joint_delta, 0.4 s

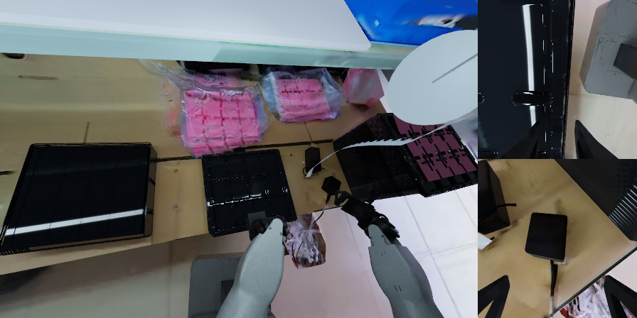R joints 16 -13 -5 93 -37 -32 -27, 477 -408 113, 60 -28 -75, -46 -88 -4, 87. L joints -3 3 -31 -83 -81 38 75, 374 -4 46, 0 0 -100, -99 -13 0, 32. Torso joints -65. Base. Camera 389 187 739, 36 -19 -91, -3 -98 19

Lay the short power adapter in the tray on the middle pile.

R458550508473513495434502 L492501502446459506558502 B500500500
